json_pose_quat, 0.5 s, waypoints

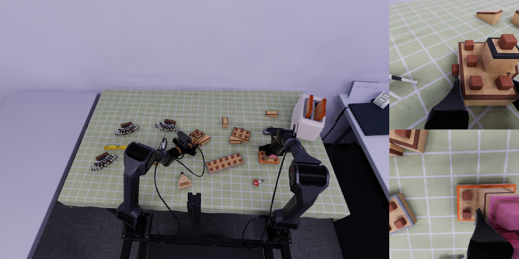R 327 -325 58, 15 -2 -99, -3 -100 2, 31. L 412 75 20, 69 -52 -50, -60 -80 0, 63. Camera -195 18 1016, 57 4 -82, 3 -100 -2
{"right": {"position": [0.327, -0.325, 0.058], "rotation": [0.010, 0.997, -0.015, 0.077], "gripper": 0.031}, "left": {"position": [0.412, 0.075, 0.020], "rotation": [0.158, 0.822, -0.271, 0.474], "gripper": 0.063}}

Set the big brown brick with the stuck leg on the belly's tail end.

{"right": {"position": [0.327, -0.325, 0.052], "rotation": [0.006, 0.997, -0.020, 0.078], "gripper": 0.000}, "left": {"gripper": 0.023}}
